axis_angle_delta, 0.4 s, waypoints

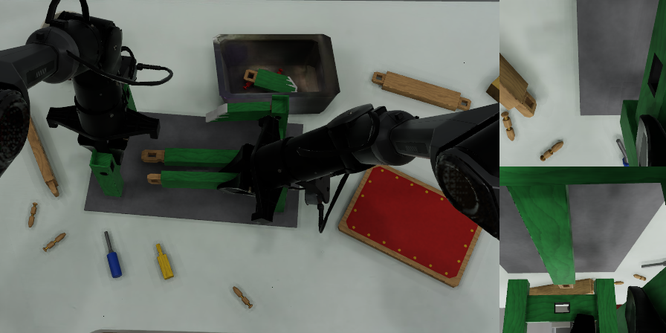R 334 59 89, 3 70 -71, -100 5 0, 15. L 375 224 87, -17 2 -99, -10 -100 -1, 14. Camera -23 23 955, 40 1 -92, 2 -100 0

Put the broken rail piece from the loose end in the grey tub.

right position: 0.0 -0.6 0.1; rotation: 0.75 0.03 -0.66 1.4; gripper: 0.0
left position: -0.4 -1.2 -1.7; rotation: 0.15 0.11 0.98 3.2; gripper: 0.0
